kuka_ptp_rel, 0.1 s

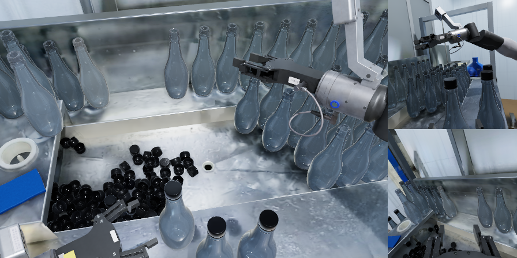R joints 56 66 -36 -108 106 33 -9, 546 -149 384, 75 64 -17, 56 -75 -34, 48. L joints -49 86 79 -124 -66 -25 -28, 340 79 225, 33 -94 0, -94 -33 -8, 70. Camera 107 26 746, 63 -11 -77, -16 -99 0

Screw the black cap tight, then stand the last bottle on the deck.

R: GRIP(47.9)
L: PTP_REL {A1 -0.01, A2 0.15, A3 -0.01, A4 -0.03, A5 -0.09, A6 0.01, A7 -0.06}
L: GRIP(70.4)
